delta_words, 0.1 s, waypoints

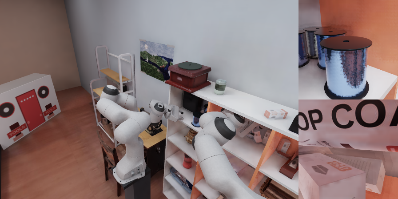R 750 738 930, 82 52 -23, 52 -85 -6, 60. L 274 770 1170, 93 33 -16, -17 0 -99, 77. Camera 842, 0 47 88, 100 0 0

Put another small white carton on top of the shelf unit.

R left 8 down 26 away 5 cw 1 tipleft 2 close 6 L away 1 tipaway 0 open 1
